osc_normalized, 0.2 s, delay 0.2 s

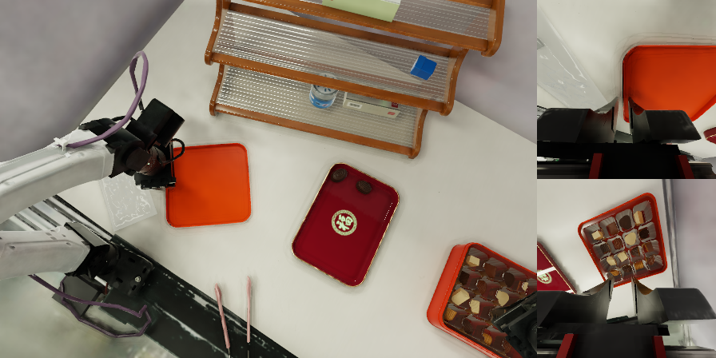R 311 -394 132, 46 -14 -88, -29 -96 0, 33. L 202 294 21, 15 12 -98, 61 -79 0, 20. Camera 150 -1 762, 24 14 -96, 53 -85 1

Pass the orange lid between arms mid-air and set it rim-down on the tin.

[0.000, 0.000, 0.000, 0.000, 0.000, 0.000, 0.02, 0.000, 0.000, 0.000, 0.000, 0.000, 0.000, 1.00]
